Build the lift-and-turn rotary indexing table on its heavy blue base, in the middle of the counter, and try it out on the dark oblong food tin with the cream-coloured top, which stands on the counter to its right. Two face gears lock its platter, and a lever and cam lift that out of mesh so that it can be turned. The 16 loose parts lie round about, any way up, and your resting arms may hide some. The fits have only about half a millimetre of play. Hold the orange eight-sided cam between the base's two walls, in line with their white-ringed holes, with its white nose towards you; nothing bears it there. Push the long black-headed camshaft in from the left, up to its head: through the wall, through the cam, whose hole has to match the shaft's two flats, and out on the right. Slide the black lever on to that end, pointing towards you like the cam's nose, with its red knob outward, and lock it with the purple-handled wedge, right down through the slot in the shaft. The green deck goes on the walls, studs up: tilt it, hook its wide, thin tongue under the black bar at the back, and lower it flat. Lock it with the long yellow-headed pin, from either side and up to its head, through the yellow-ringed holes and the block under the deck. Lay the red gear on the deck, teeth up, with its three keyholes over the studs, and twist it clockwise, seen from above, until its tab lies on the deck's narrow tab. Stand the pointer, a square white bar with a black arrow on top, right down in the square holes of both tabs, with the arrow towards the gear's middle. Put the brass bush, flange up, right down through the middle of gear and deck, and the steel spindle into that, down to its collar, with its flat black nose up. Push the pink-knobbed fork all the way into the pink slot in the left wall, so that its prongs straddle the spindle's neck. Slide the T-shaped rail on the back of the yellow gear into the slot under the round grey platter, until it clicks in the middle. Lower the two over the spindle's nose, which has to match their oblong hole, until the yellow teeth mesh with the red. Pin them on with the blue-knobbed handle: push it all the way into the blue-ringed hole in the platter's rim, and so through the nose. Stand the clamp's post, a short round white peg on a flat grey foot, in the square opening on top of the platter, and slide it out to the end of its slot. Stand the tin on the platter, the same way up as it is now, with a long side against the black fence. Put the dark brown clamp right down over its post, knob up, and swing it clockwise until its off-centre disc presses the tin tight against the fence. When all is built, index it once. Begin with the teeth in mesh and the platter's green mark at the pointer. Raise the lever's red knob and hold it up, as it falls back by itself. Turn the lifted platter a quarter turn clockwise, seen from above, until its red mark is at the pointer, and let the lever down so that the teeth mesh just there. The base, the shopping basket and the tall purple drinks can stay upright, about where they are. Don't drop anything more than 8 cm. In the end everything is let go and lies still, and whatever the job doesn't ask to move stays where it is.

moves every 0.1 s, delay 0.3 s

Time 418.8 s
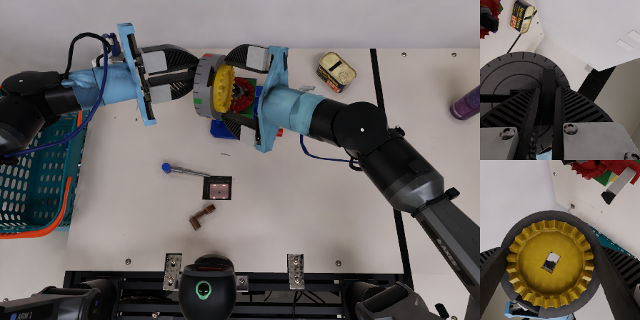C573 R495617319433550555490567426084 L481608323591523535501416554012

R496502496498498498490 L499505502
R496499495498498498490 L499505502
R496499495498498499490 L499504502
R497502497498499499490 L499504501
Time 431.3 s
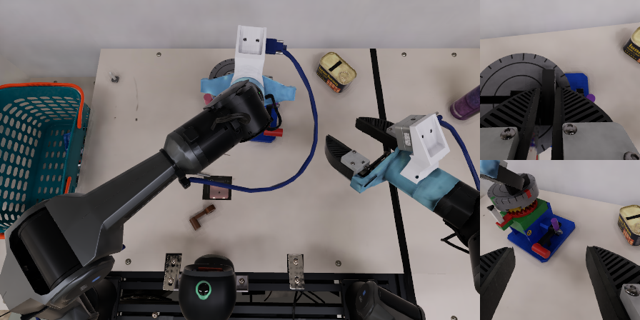C573 R548623306446543572584519552069 L502629333506576565599503488012

L495504503
L496505503
L496506503
L496507502
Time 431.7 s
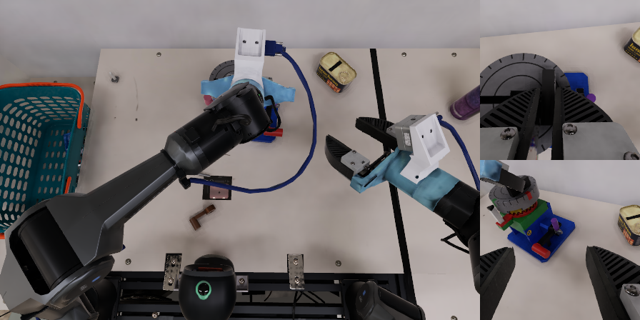C573 R548623306446543572584519552069 L502630333506576565599502488012

L496509502
L496511502
L497513501499500501490
L499515500
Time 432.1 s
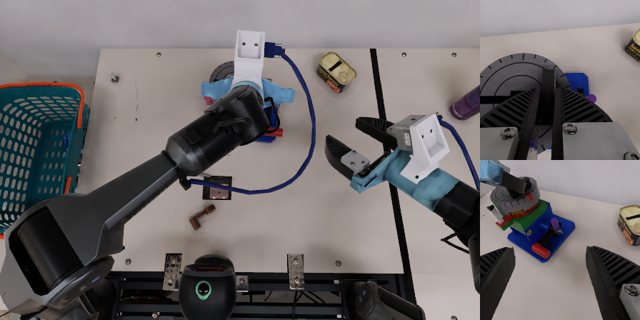C573 R548623306446543572584519552069 L502631333506575566599502489012

L500500500500500500490
hold
hold
L499502501
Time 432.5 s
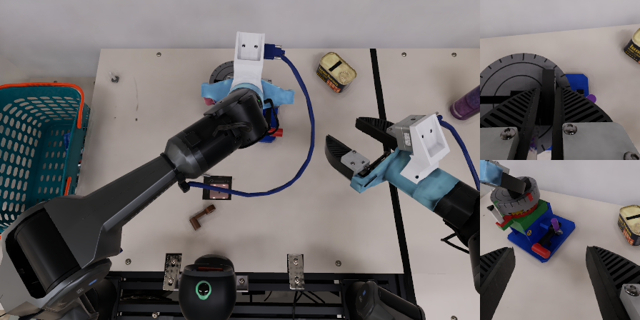C573 R548623306446543572584519552069 L502631333506574566599502489012

L499502501500500500514
L499501500500500500508
L500501500500500500506
L500502499
L500502499
